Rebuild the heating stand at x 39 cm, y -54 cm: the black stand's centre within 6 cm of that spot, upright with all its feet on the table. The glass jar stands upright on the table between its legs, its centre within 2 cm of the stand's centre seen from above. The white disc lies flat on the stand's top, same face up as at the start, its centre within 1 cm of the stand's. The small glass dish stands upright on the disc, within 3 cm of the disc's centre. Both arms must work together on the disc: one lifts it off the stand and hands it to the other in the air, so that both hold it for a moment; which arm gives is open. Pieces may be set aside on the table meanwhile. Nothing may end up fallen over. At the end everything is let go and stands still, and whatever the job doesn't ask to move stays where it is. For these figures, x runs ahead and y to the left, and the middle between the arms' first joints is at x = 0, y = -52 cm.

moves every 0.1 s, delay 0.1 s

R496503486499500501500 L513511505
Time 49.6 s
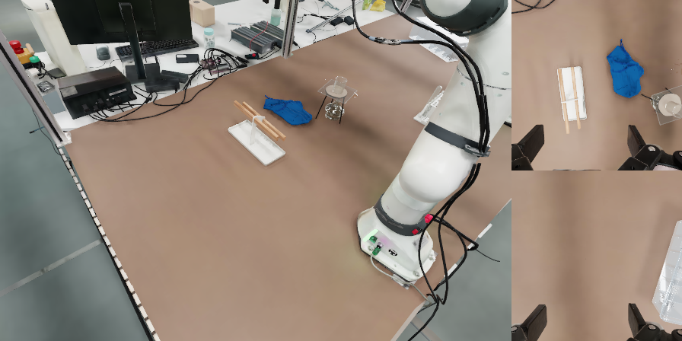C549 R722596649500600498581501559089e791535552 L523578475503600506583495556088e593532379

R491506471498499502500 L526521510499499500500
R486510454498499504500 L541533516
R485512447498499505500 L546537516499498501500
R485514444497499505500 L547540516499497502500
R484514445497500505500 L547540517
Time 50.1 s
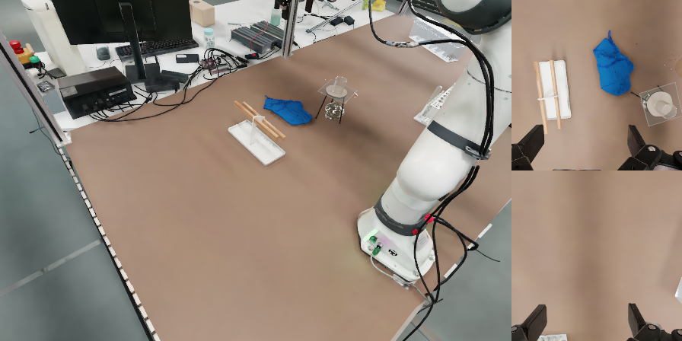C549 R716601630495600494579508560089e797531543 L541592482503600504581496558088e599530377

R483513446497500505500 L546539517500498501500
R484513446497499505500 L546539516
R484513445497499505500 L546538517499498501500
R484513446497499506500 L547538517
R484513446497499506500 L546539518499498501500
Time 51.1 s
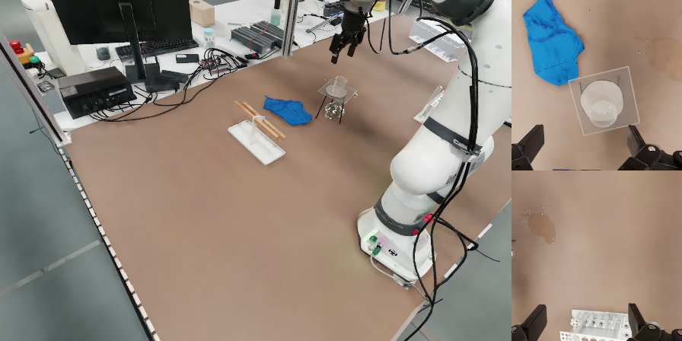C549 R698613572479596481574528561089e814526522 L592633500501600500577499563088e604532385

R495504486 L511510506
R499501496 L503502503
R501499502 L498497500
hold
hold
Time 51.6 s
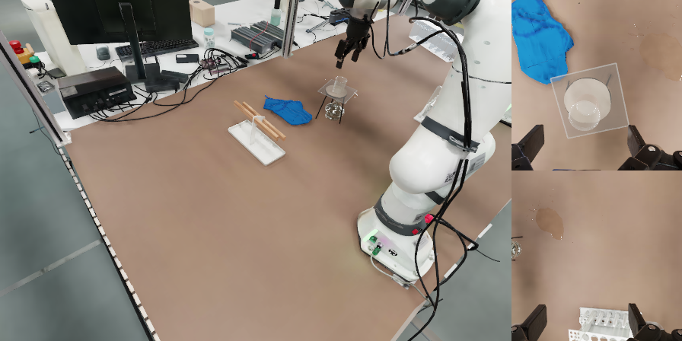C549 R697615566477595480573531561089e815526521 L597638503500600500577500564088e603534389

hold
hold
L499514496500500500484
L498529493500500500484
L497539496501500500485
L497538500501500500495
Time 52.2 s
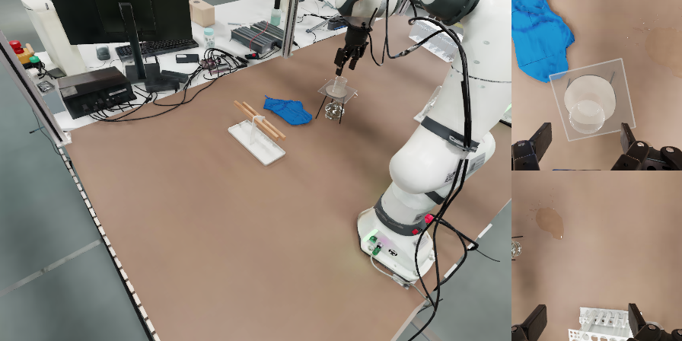C549 R697615566477595480573531561089e815526521 L597645500500600499577500564074e603534390

L499527502
L500519501
L500507501501499501460
L499502501501499500460
L499500501500500500460
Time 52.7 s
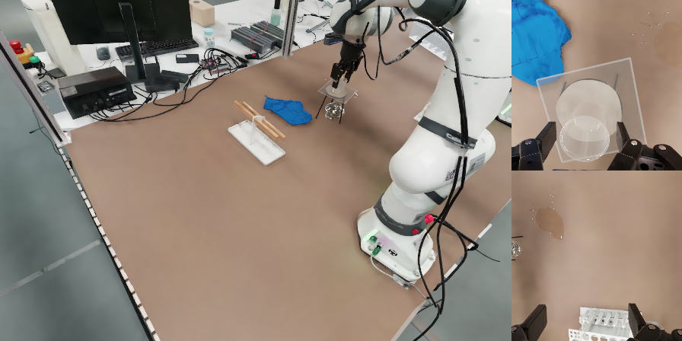C549 R697615566477595480573531561089e815526521 L596656500500600500577500564058e601536393

L499500501500500500460
L500500501500500500460
L500500501500500500460
L500500501500500500460
L500500501500500500460
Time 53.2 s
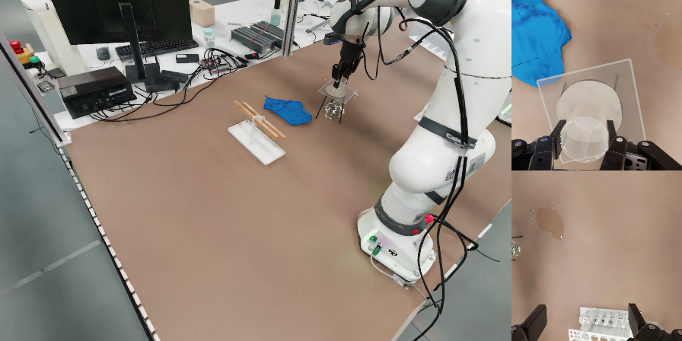C549 R697615566477595480573531561089e815526521 L596656500500600500577500564046e602536392

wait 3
L505486497
L510471494
L528475481
L543491470
L550506466
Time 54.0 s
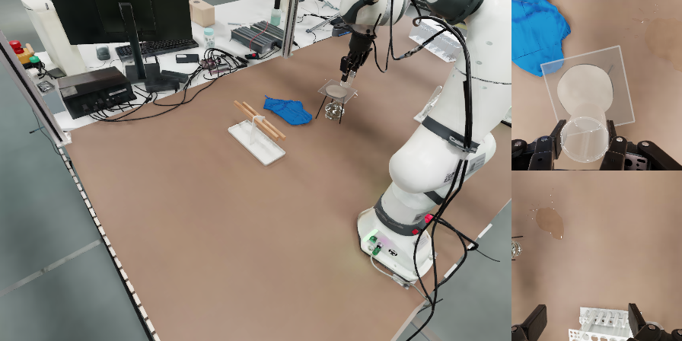C549 R697615566477595480573531561089e815526521 L604648496500600499577501564046e606533387

L547503470
L544500470
L547502469
L547505469
L545506470
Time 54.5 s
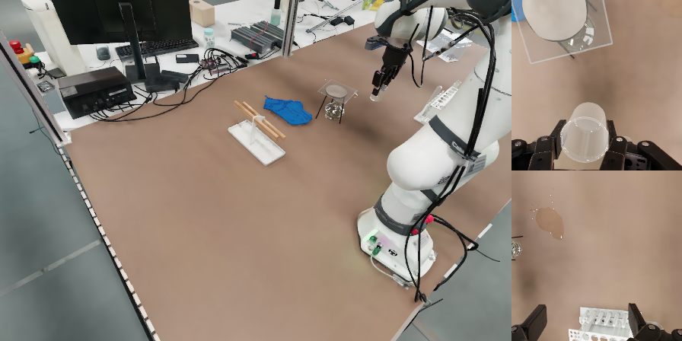C549 R697615566477595480573531561089e815526521 L633649478500600499577500564046e616529375

L541516472
L539525474
L529537481
L521542487
L510547495
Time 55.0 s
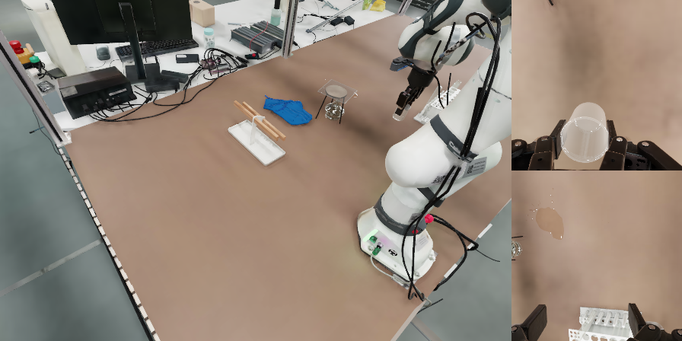C549 R697615566477595480573531561089e815526521 L650661466500600499577500564046e619529373

L506549498
L501545500
L499540501
L499526502
L501516502
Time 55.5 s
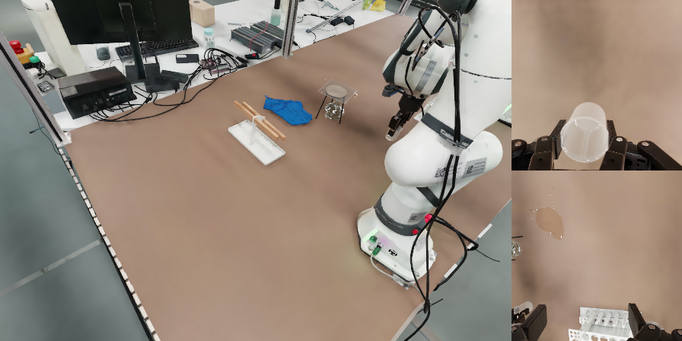C549 R697615566477595480573531561089e815526521 L652684465500600499577500564046e614535392

L500507501
L500504500
L500502500500500500527
L500500500500500500527
L500500500500500500526
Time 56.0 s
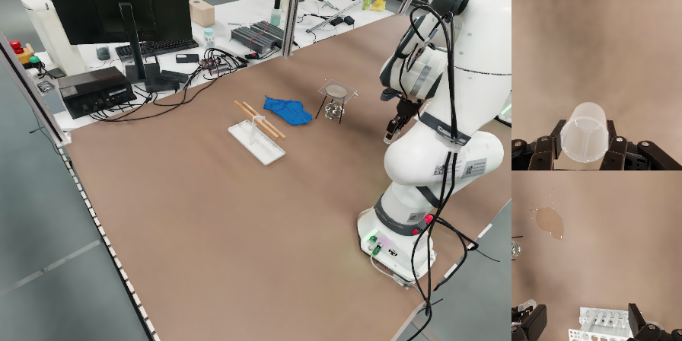C549 R697615566477595480573531561089e815526521 L652688465500600499577500564050e613537396

L500500500500500500519
L500500500500500500510
hold
hold
hold
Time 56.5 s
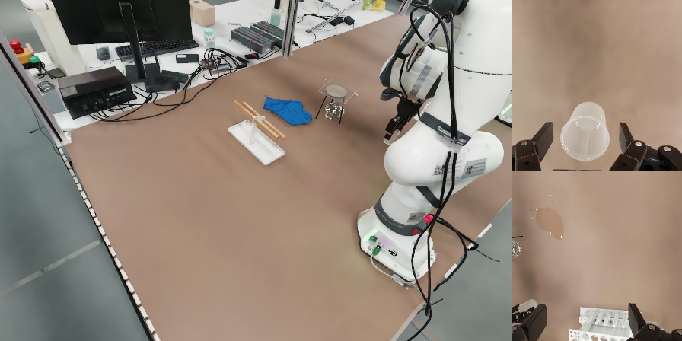C549 R697615566477595480573531561089e814526521 L652688465500600499577500564073e614535393

R489507490496500505495 L500485500
R477514481493501510495 L500470500
R464524473490502516489 L499449499
R458527469488503518493 L499442496
R456528467487503520487 L494442500
R456527467487503520493 L488445505
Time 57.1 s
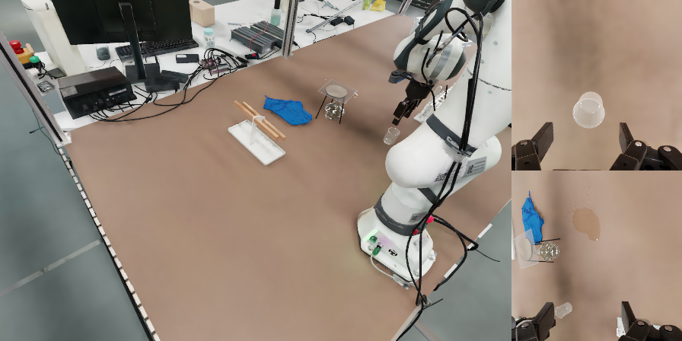C549 R679626552452580464563560549074e807527525 L652663466499600500577500564073e618530377

R456526467487503520487 L473456515
R456526467487503520493 L463464520
R455526468487503520487 L454479525
R455527468487503520493 L454487527
R455527469487504520487 L452492529
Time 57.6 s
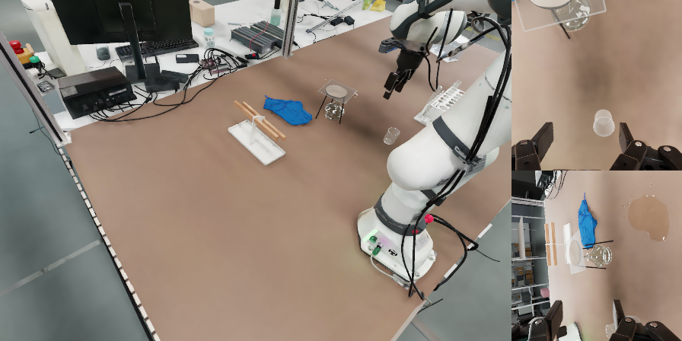C549 R656639533426546451537589527054e786533532 L632646477500600500576500564073e617528370

R456527469488504519492 L451493530
R456526468488503519487 L451491530
R456527467487503519493 L452492529
R458531471490503516491 L453492529
R460535473493502512500 L453492528
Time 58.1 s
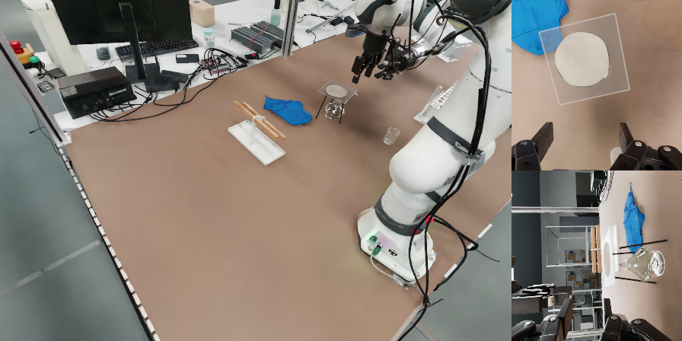C549 R636652518414509449508600505038e762548539 L608643491500600500576500564073e609530380

R467528479497501505500 L463493523
R475524485 L472495518
R489511493 L488497509
R496503497 L497499502
R501502500 L502500498
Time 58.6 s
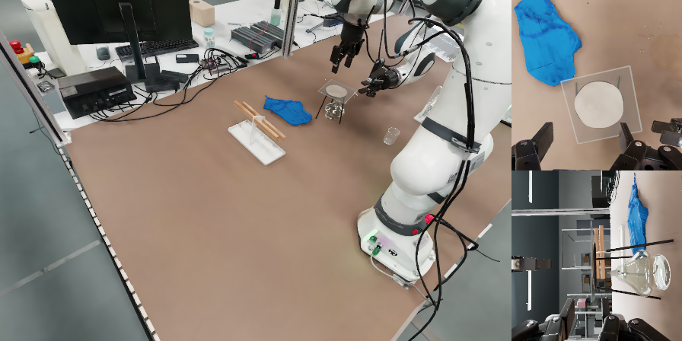C549 R623663510413500450500600500034e748564541 L592641500500600499577500564073e602533388

R502502500
R502502498
R502502498
hold
hold
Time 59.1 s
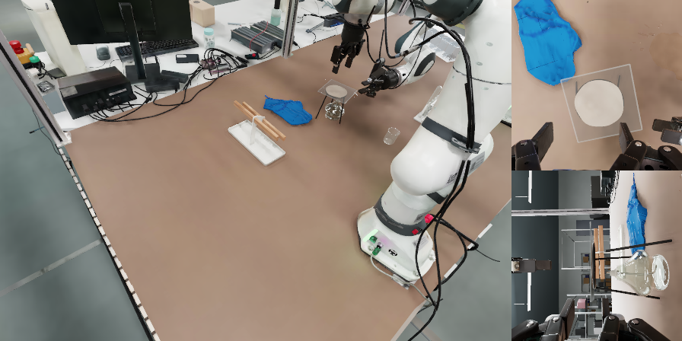C549 R624663510413500450500600500034e748564541 L593641500500600499577501564073e603533388

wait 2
R491500495
R483500491
R478501489
R481503490
R483502493
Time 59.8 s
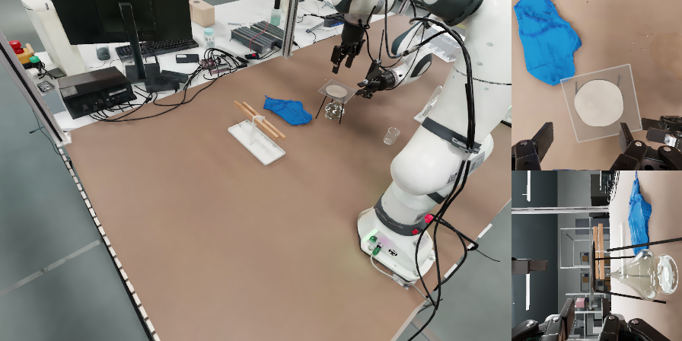C549 R618663506414501450501600501034e746566539 L593641500500600499577500564073e603533387

R483501493
R489500495499500500466
R496501499499500500466
R500501502500500500469
R500501501500500500479
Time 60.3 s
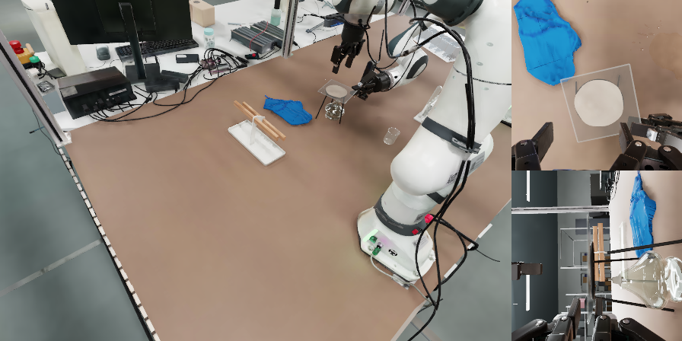C549 R613663503414501450501600500016e744569537 L593641500500600499577500564073e603533387

R500500500500500500489
hold
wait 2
R502487502
R505475504
R521469514
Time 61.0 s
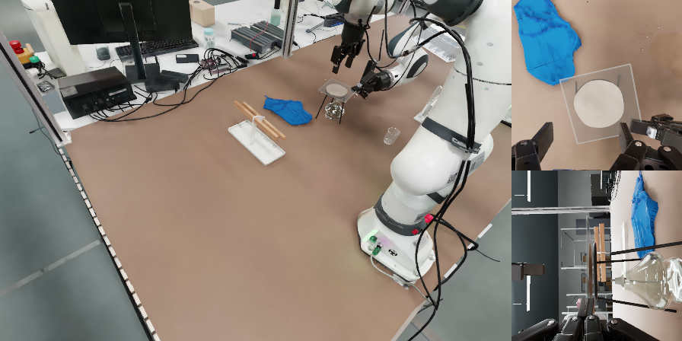C549 R613660504413500450500600500003e745567538 L593641500500600499577500564073e603533387

R536475522
R545480529
R544480529
R541480526
R540480525
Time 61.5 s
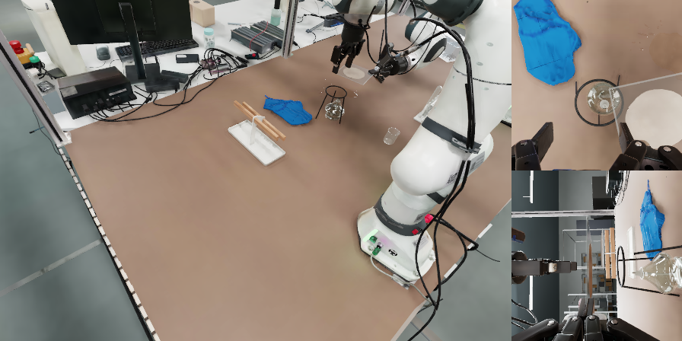C549 R631648517413501450501600500003e758552541 L593641500500600499577500564073e603533387

R533485520
R526489516
R512495506
R504498501
hold
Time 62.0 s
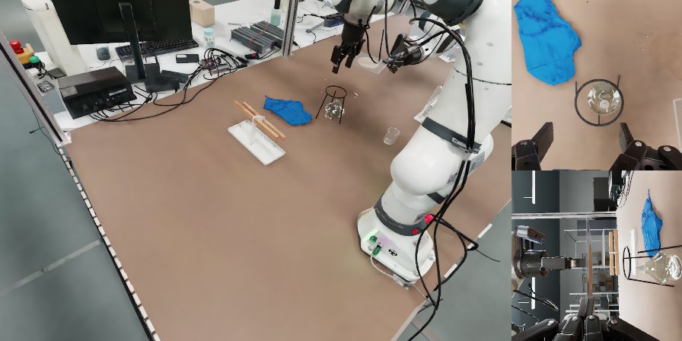C549 R644642525413501450501600500003e768543542 L593641500500600499577500564073e603533387

hold
hold
hold
R514498509500498500498 L496506493500494500478
R529497517500495501498 L491511486500487500478
R548494528499492501498 L489523484501487500465
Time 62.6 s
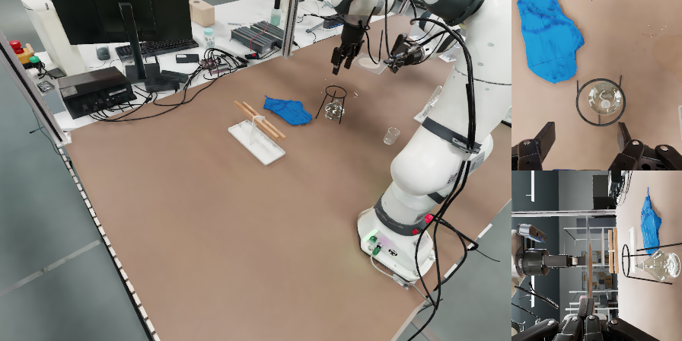C549 R647642527415501448501600500003e769543543 L592642498500600499572500569065e602533387

R555494530499491500498 L492531487501489500475
R557493530500490500498 L497540494500494500485
R556492528500490500498 L499542500500499500495
R556494529500490500498 L499534504
R556495530500490500498 L499525502
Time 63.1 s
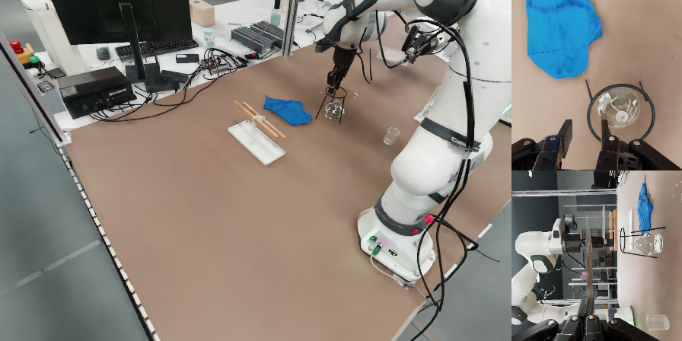C549 R675639543424501435501600500003e779539549 L589660493501600500563499578034e600535390

R555494530500490500498 L499516501
R555493530500490500498 L500516501
R555494529499490500498 L499511501500500501484
R554495529499490500498 L498504501500500501484
R543496524500492501498 L499498501500500501478
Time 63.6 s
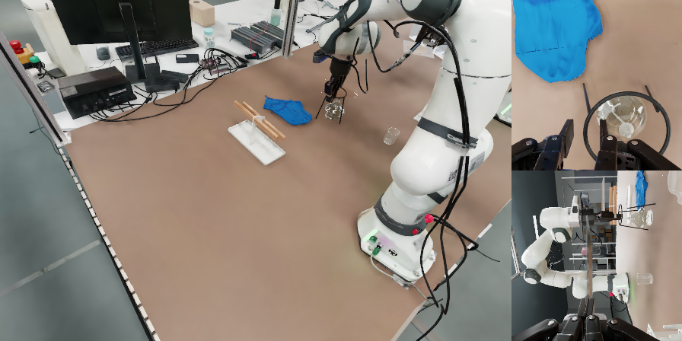C549 R707636561438500422501600499003e786539557 L589668494501600500563499577021e598537394

R534496519500494501498 L500499500500500501488
R516498507500497500498 L500500500499500501482
R504500502 L499500500499500500489
R498500498 L499500501500500500491
L500500501500500500493
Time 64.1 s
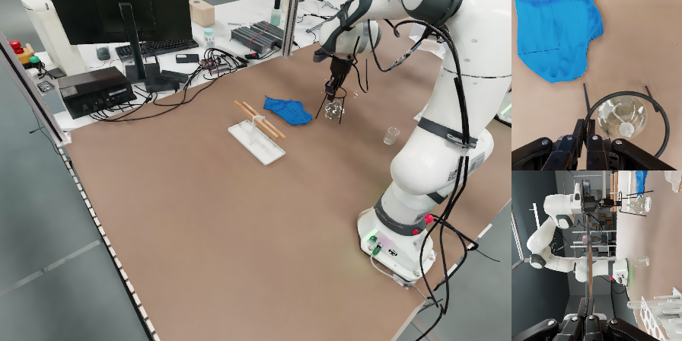C549 R716635566442500418501600500003e788541561 L589668493500600499563500577008e598537394

L501500501500500500493
L501500501500500500493
hold
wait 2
L499484500
L500468500
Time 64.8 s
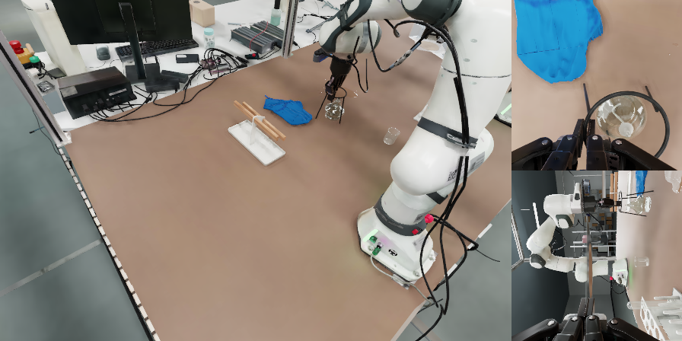C549 R715635566442500419500600500003e788541561 L589667494500600500563500578008e598537393

L500447499
L502441497
L506446486
L511454475
L518475459
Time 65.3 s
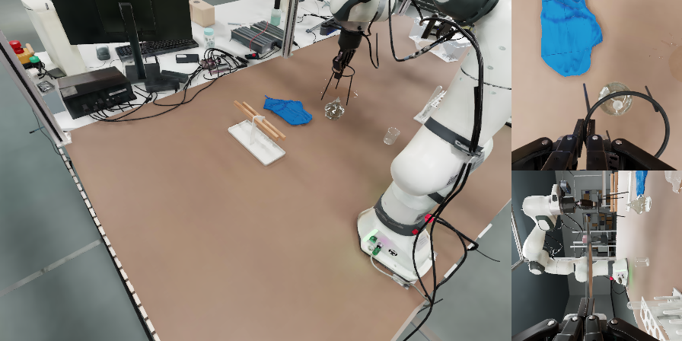C549 R716635566442500419500600500003e788540561 L590641492500600500563500578008e606531381

L522491451
L523504447
L523503450
L522503450
L523505450
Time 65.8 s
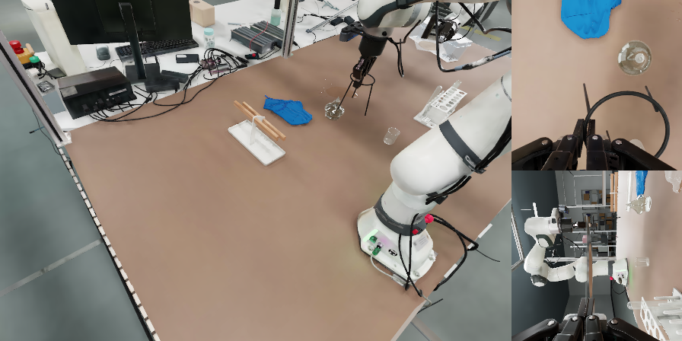C549 R716635566442500419500600500003e788540561 L602637464500600499563501578008e620527357

L518520460
L513533470
L506547486
L502548496
L500542502
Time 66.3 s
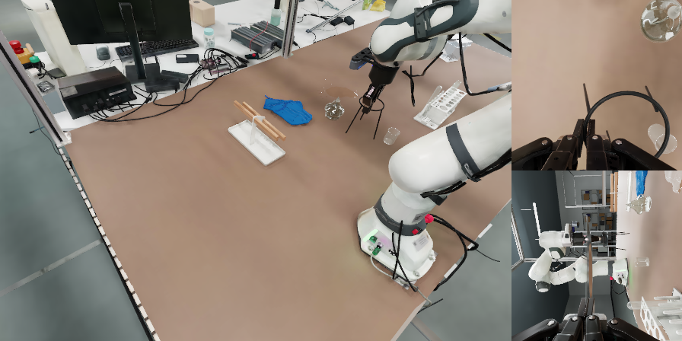C549 R716635566442500419500600500003e788540561 L608652451500600499563501577008e626528348

L499537501
L499524500
L500517499
L499508500
L499505499
